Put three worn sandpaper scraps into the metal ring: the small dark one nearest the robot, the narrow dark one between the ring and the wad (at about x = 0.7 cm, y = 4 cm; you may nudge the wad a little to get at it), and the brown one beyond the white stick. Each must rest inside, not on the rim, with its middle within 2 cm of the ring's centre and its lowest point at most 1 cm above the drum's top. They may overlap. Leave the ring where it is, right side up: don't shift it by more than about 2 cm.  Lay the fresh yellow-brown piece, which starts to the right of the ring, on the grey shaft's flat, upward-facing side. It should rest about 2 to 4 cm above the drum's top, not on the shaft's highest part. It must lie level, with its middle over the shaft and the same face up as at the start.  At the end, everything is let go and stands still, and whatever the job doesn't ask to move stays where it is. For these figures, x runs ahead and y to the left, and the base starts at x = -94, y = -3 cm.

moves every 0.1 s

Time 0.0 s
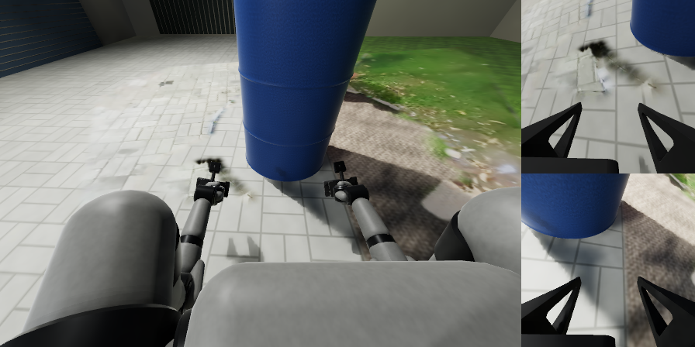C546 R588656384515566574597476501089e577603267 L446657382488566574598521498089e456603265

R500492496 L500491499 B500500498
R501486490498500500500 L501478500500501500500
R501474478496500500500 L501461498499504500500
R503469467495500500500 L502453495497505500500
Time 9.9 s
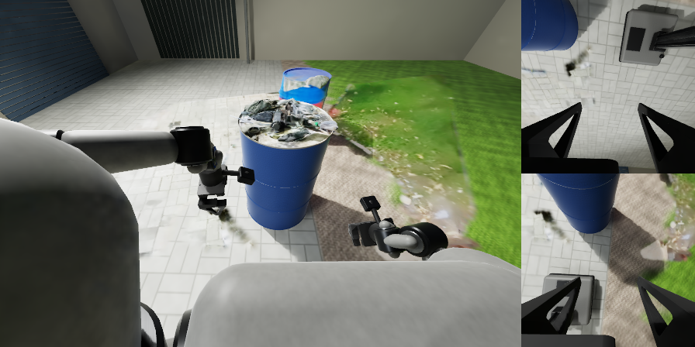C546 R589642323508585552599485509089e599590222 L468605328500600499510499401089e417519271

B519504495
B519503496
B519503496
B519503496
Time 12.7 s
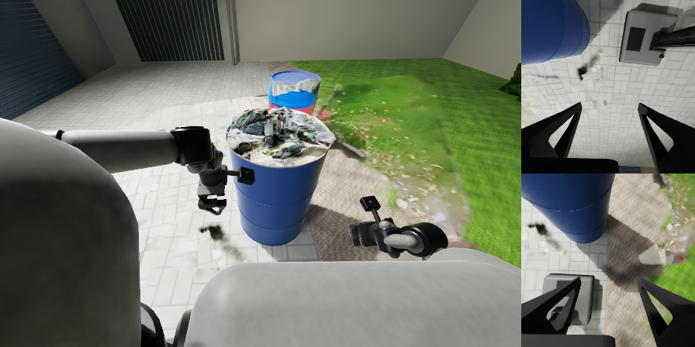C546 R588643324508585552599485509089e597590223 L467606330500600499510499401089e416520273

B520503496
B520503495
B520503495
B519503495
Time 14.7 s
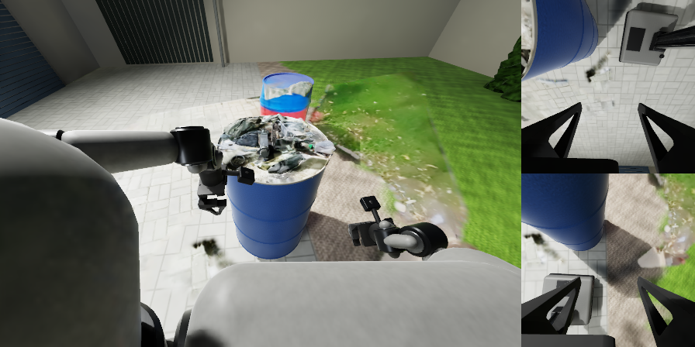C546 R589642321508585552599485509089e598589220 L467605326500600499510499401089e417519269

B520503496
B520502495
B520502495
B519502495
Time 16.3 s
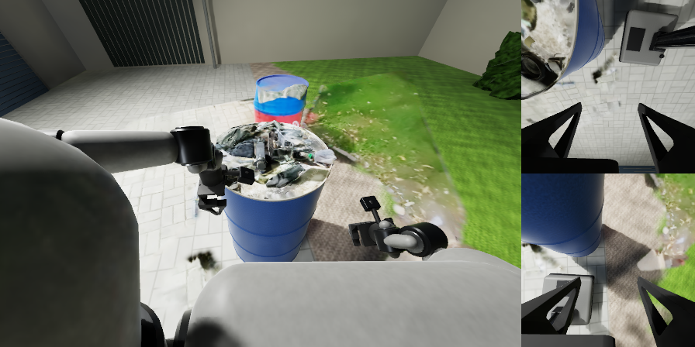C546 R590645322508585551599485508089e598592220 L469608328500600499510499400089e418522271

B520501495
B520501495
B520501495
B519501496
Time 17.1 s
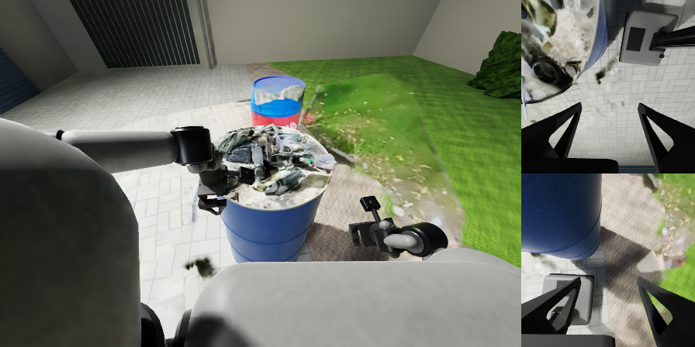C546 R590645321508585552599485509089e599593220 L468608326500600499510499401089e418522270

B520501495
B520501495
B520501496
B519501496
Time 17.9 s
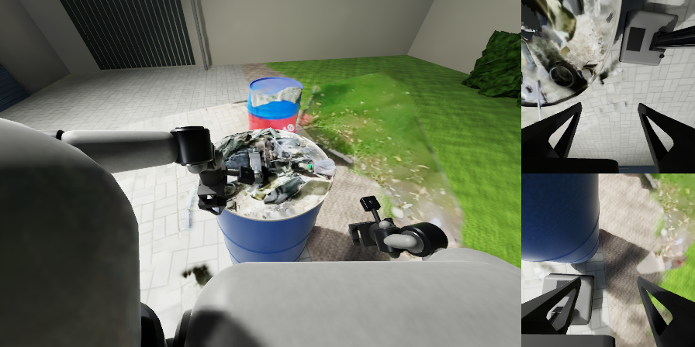C546 R589649321508585552599485509089e598596220 L468612326500600499510499401089e417526269

B520501495
B520501496
B520501496
B519501496
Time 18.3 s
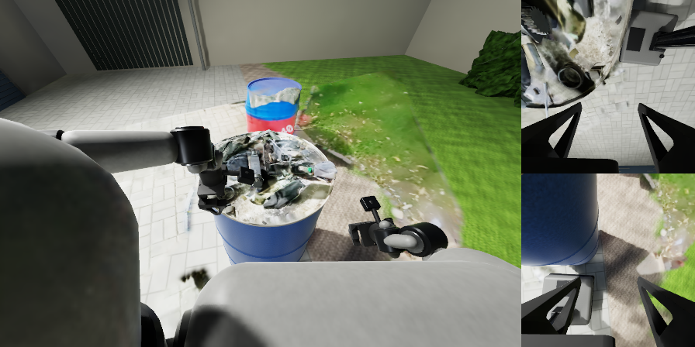C546 R589646325508585552598485509089e599593224 L468608330500600499510499401089e417523273

B519501495
B519501495
B519501495
B520501495
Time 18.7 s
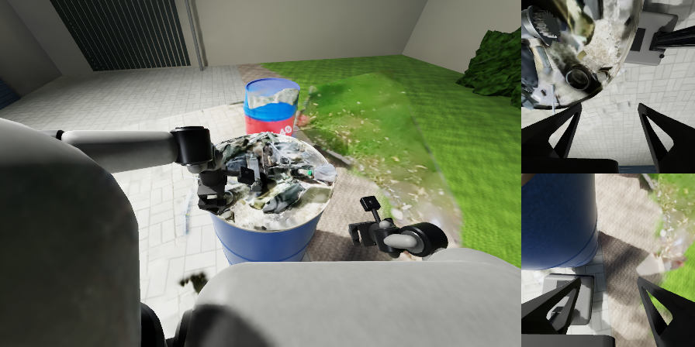C546 R590645323508585552599485509089e599592222 L469608328500600499510499401089e418522271

B520501495
B520501496
B520501496
B520501496
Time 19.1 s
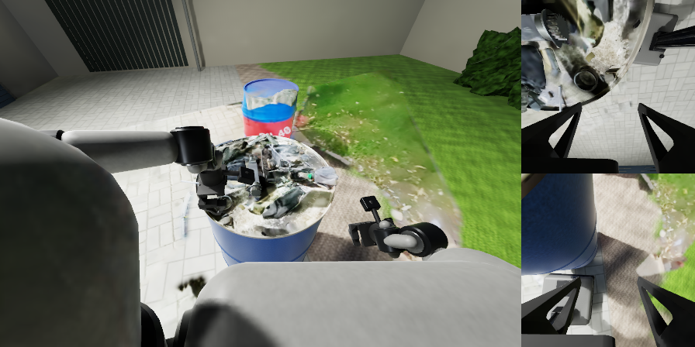C546 R589645322507585552598485510089e600593221 L468608326500600499511499401089e418523269

B519501495
B514501497
B509500498
B505500499
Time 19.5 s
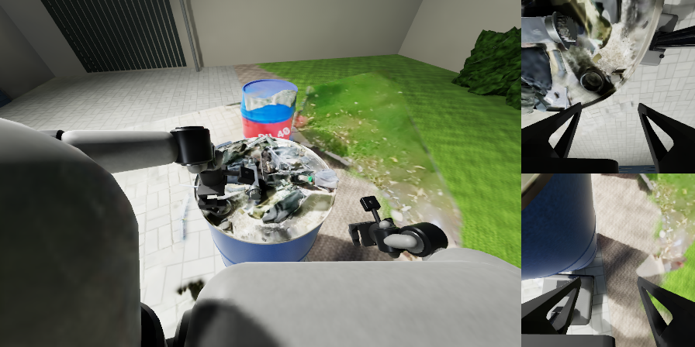C546 R590644322508585552598485509089e600592221 L469607327500600499511499401089e419521270

hold
hold
hold
hold
L505499497500501498460
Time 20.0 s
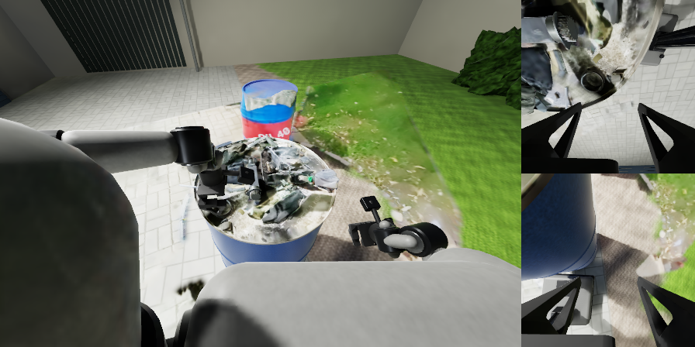C546 R590644322508585552598485509089e600592221 L469607327500600499510499401082e419521270

L510499495500503497460
L523499490500507494460
L532501486500510492468
L525502487500508494483
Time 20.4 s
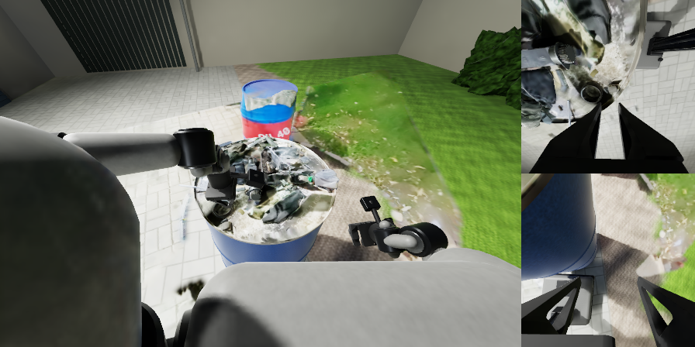C546 R590644322508585552598485509089e600592221 L478607324508600500501500400024e419522270

L523507488500507494495e504497504
L528512486499509493500e505500507
L533511487499510492500
L521504496501506495500
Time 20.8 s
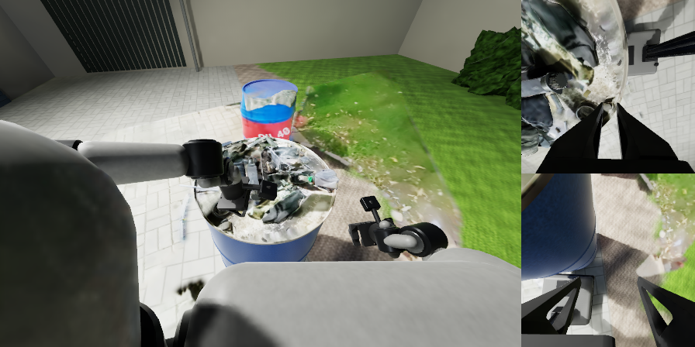C546 R590644322508585552598485509089e600592221 L488611319516599497490499401021e420524272

L518513492500506495500
L522520491500509493500
L524524487498509493500e506510512
L517518491498506495500e507505510
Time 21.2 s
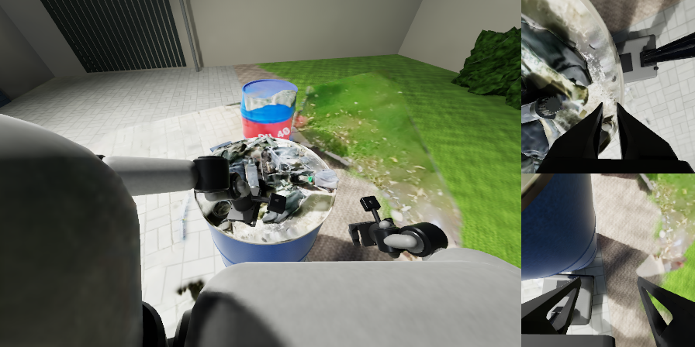C546 R590644322508585552598485509089e600592221 L496619314524597493479498402021e421528275

L513512496499506496500
L511510500500506495500
L507512499500505496500
L504511498499503497500
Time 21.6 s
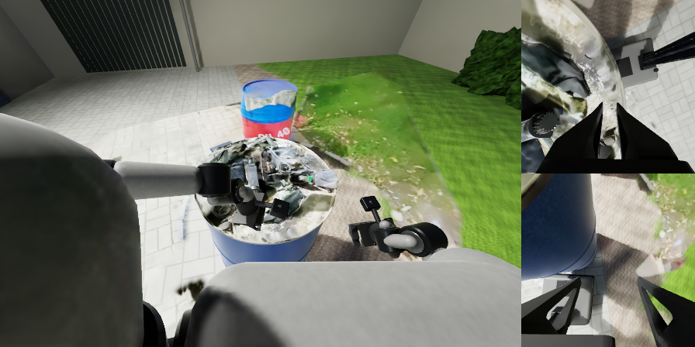C546 R590644322508585552598485509089e600592221 L500623314529595491472499404021e422531277

L505509497500503498500
L504508497500503498500
L503505498499502498500
L501505499499502498500
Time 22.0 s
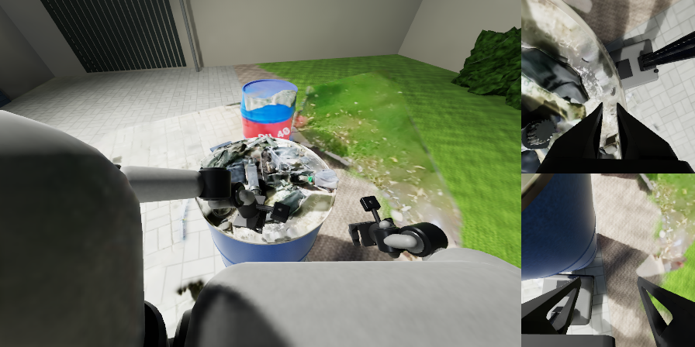C546 R590644322508585552598485509089e600592221 L501626313531595489469499405021e422533278

L501506499499503498500
L500508499499503498500
L500506498
L500502497
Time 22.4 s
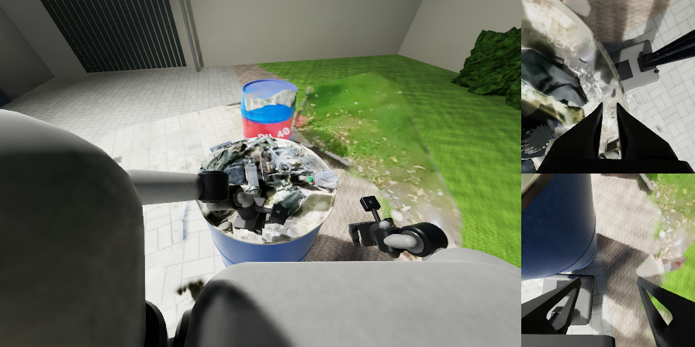C546 R590644322508585552598485509089e600592221 L501628313533594488467499405021e422534278

L501500498
hold
L501500498
L500500498
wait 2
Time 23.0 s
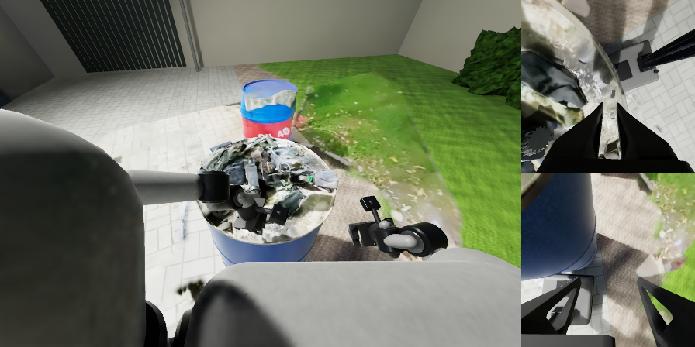C546 R590644322508585552598485509089e600592221 L501629313533594488467499406021e422534278

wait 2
L501503499500501500500
L503509498500502500500
L504513497500502500500
L505513496500502500500
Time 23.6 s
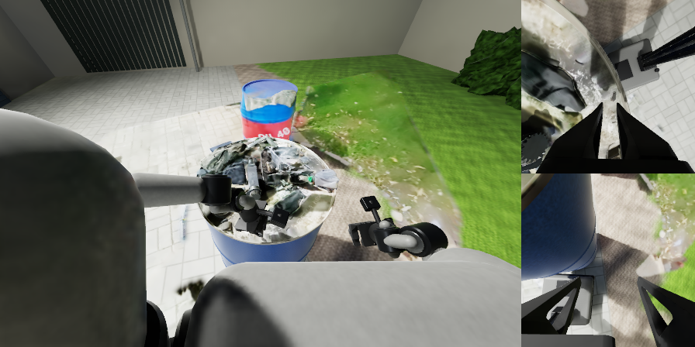C546 R590644322508585552598485509089e600592221 L502632313532594487464499407021e423537279

L505511496
L505510498501501500500
L505510499
L504510499
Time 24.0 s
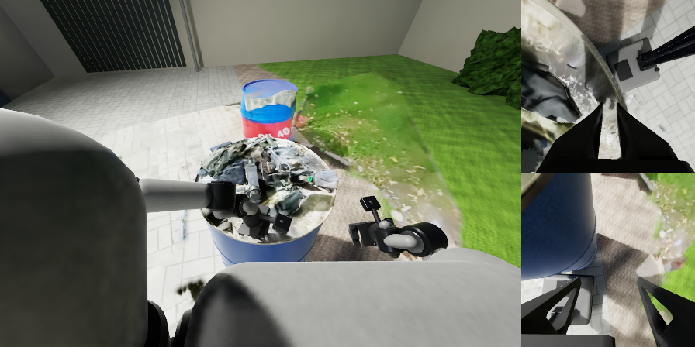C546 R590644322508585552598485509089e600592221 L503636311532594486463499407021e424540281

L504510500
L502508500
L501504500
L500501500
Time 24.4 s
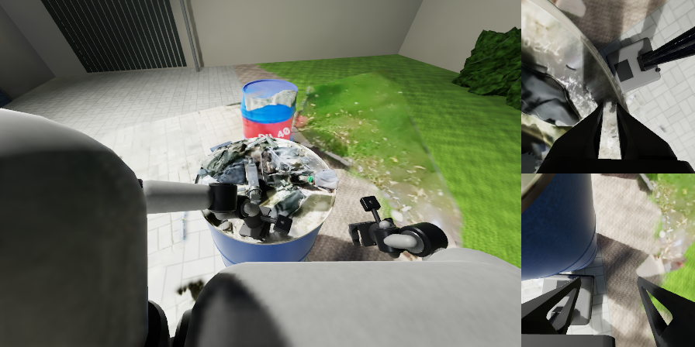C546 R590644322508585552598485509089e600592221 L504637312532594486462499407020e425541281

L499499500
L498496501
L498496501
L500498500
L501501500
L502502500
L501502500
L501503500
L501502500
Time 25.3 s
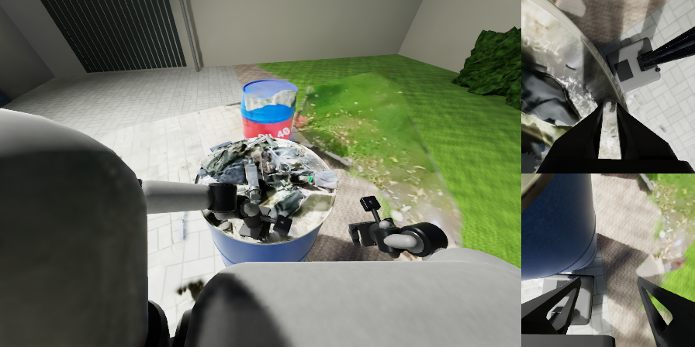C546 R590644322508585552598485509089e600592221 L504637312532594486462499407021e425541281

L501501500500500500486
L500500500500500500486
L499500499500499500494
hold
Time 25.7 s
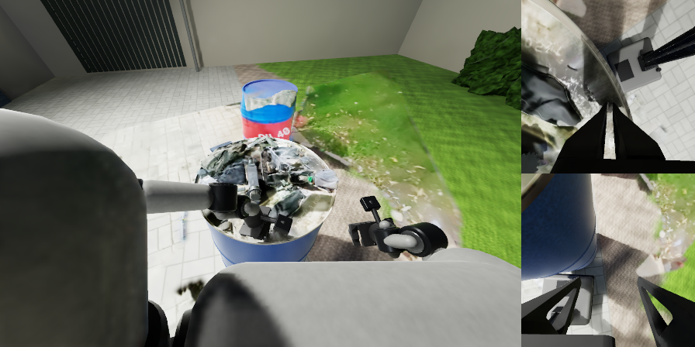C546 R590644322508585552598485509089e600592221 L504637312532594487462500407008e425541281

hold
hold
hold
L500501499
hold
L500499499
L500500500
L500500500
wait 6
L500494500
L500488500
L499480501
L497475505
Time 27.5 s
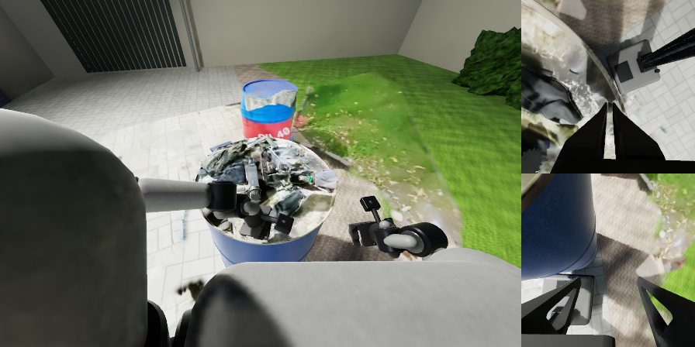C546 R590644322508585552598485509089e600592221 L505633311533593486462500408008e424539280

L487482511500497501500
L480491516500495501500
L471496522500493501500
L469497523500493500500
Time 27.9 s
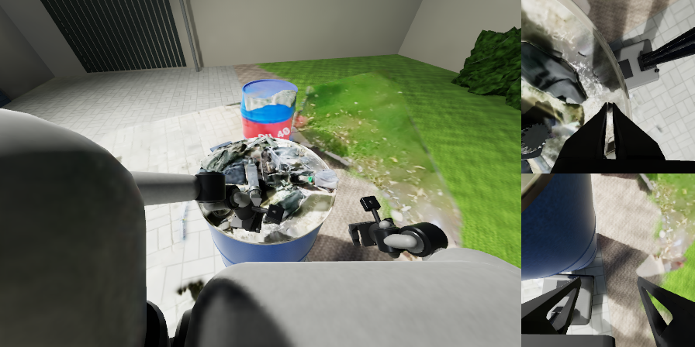C546 R590644322508585552598485509089e600592221 L497630316533594488468499405008e421534277

L470498523500493500500
L471498521500493501500
L470497521500493500500
L470498522500492500500
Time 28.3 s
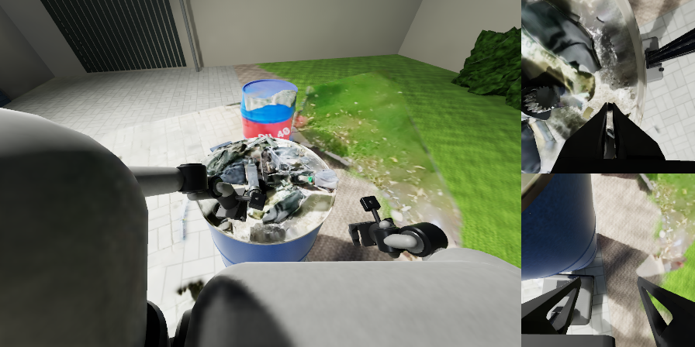C546 R590644322508585552598485509089e600592221 L487630324534594492476500403008e420532274

L468499522499492500500
L470499520499493500500
L470498521499493500500
L473499518499493500500
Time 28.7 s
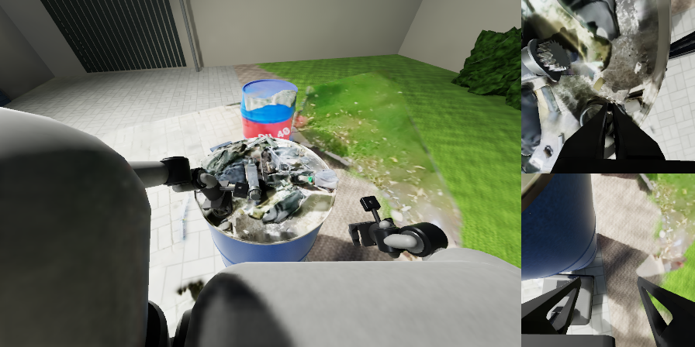C546 R590644322508585552598485509089e600592221 L473630334533594496488500401008e418531272

L478500515500495499500
L484501511499496499500
L490500507499497500500
L495503505
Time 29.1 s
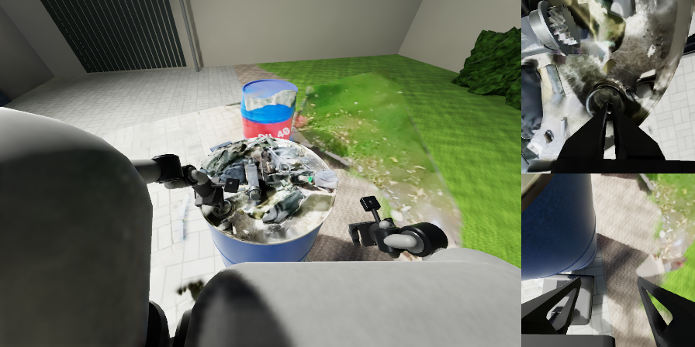C546 R590644322508585552598485509089e600592221 L466631337533594497494499400008e418532272

L497506504
L496507504
L500505504500499499500
L500503505
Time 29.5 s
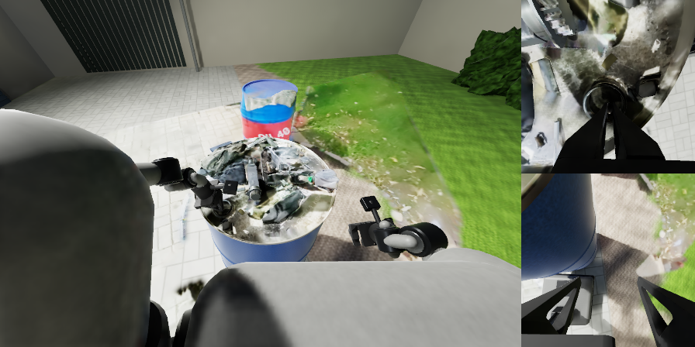C546 R590644322508585552598485509089e600592221 L465635337534594496495498400008e418534273

L500503504
L501504504
L501505505
L501502505
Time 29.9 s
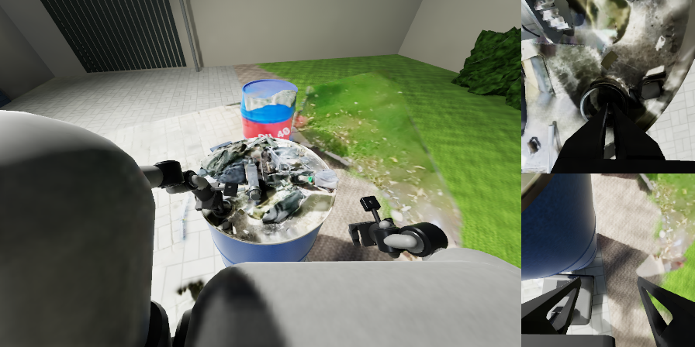C546 R590644322508585552598485509089e600592221 L465637337534594496495497400008e418535274

L500499505
L500498505
L500498505502500500509
L500498505502500500509
L500498504502500500507
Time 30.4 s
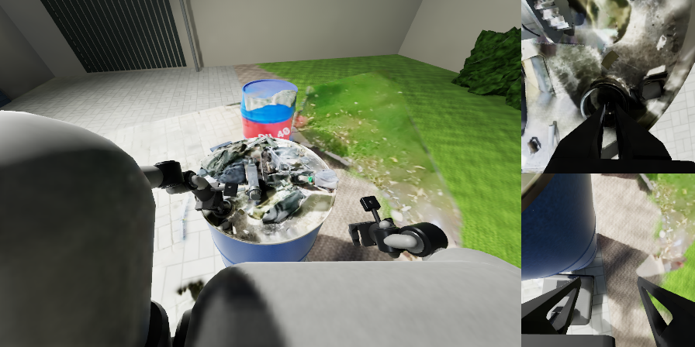C546 R590644322508585552598485509089e600592221 L465637337534594496495498400015e418535274

L500498504
L500498503
L501498502
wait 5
L500493500
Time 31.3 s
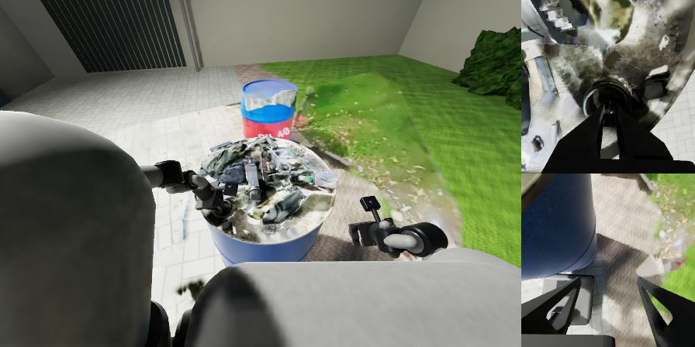C546 R590644322508585552598485509089e600592221 L465637338534594497495499400016e418535274

L500488500
L499483501499498501511
L495480504499495504511
L490487511499489507507
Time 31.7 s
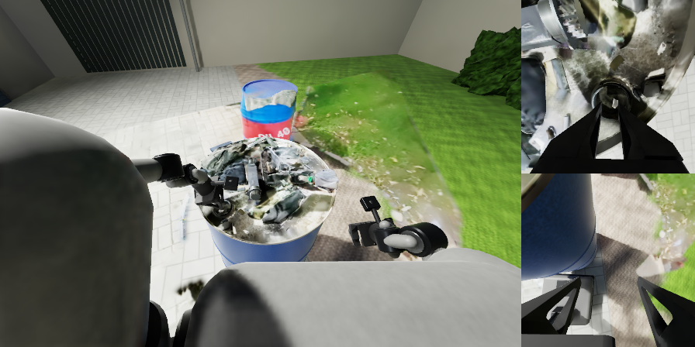C546 R590644322508585552598485509089e600592221 L464631340531595500500500400026e419533274

L488494519499486509500
L485500526498485509500
L486498532498486508500
L488497526498489506500
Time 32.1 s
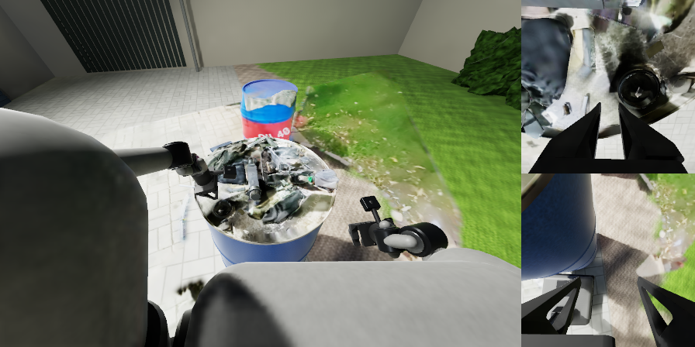C546 R590644322508585552598485509089e600592221 L457631351518598504519500402027e422535279

L489498523497489506500
L487500524496488507500
L488498525497489506500
L492498521498491505500
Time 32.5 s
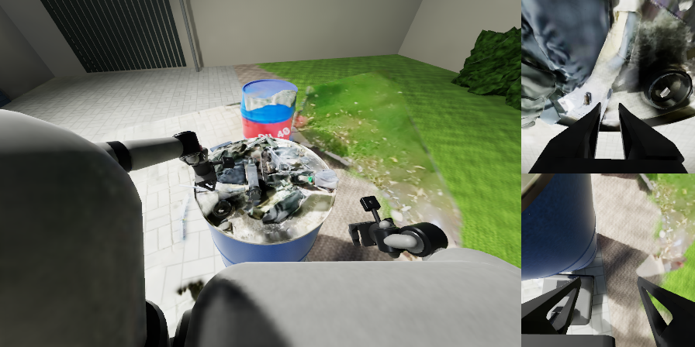C546 R590644322508585552598485509089e600592221 L452631361509600503535499406027e427538286

L492499515497493504500
L493499511497494503500
L494498510498495503500
L496498508498496503500
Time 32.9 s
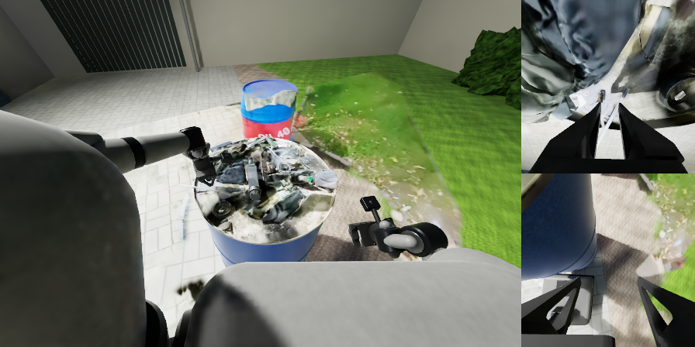C546 R590644322508585552598485509089e600592221 L449632366504600501541499409027e431540290

L497498506498496502500
L498497503499497501500
L497497503499498501500
L495498504498497501500
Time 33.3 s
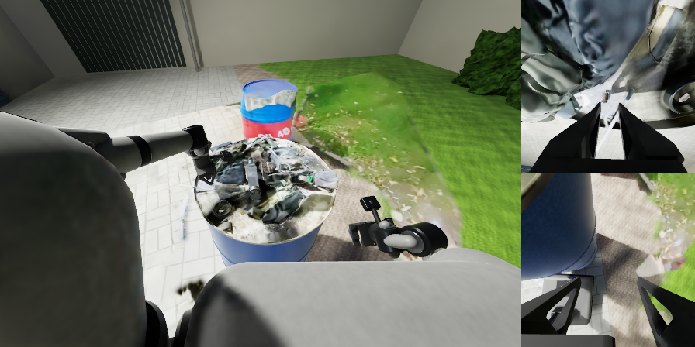C546 R590644322508585552598485509089e600592221 L449632368503600501544499410027e433540292

L495498506498496502500
L497497504498497502500
L500498501
L500497500
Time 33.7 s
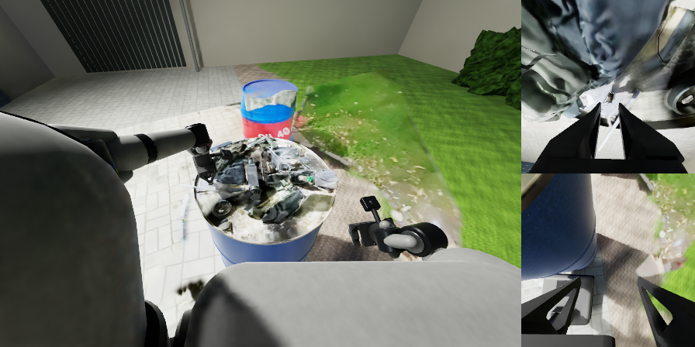C546 R590644322508585552598485509089e600592221 L448632370501600499546499411027e435541294

L498498499
L498498499
L498498499
L499498499
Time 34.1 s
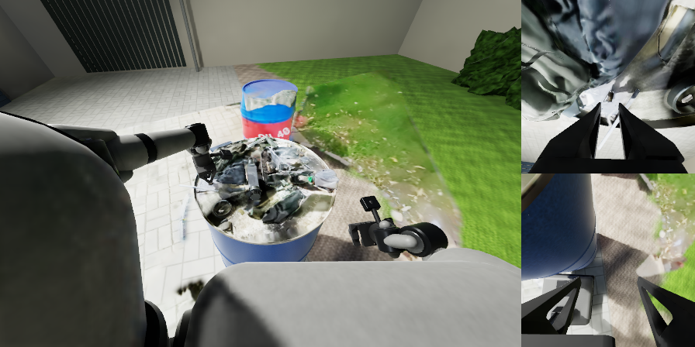C546 R590644322508585552598485509089e600592221 L448631370501600499547499412027e435541294

hold
hold
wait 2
L499499499500504500500
L500499499500507500500
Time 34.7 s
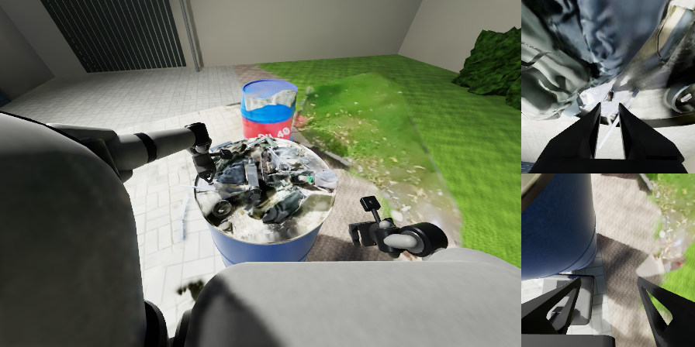C546 R590644322508585552598485509089e600592221 L448631370501600499545498411027e435541294

L501502501501514499500
L500505499500518500500
L498510497499519500500
L499512498500518500500
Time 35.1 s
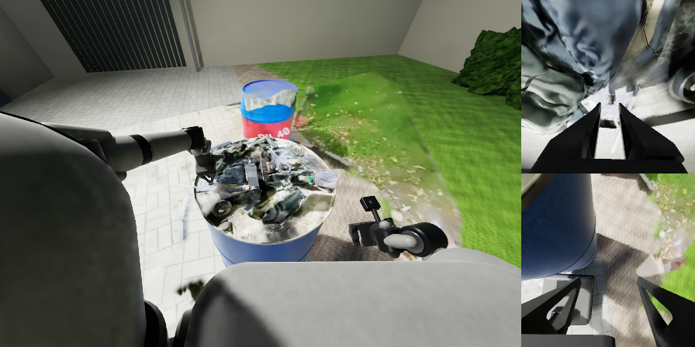C546 R590644322508585552598485509089e600592221 L449632371501600500522500402027e434540293

L498508498500510500500
L497509496499506500500
L498511496499506500500
L499513495499506500500
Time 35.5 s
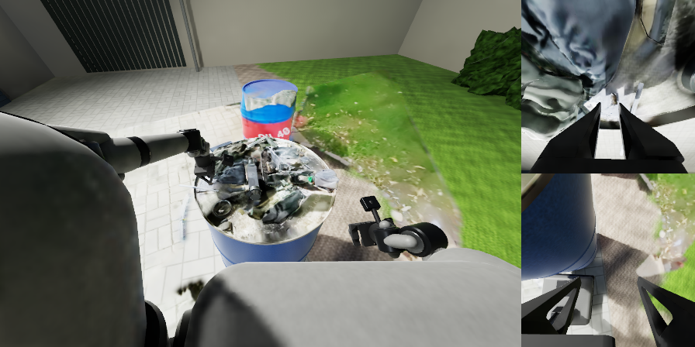C546 R590644322508585552598485509089e600592221 L448634371501600501512500401027e434540293

L501512496499504500500
L501511496
L500509497
L503508498
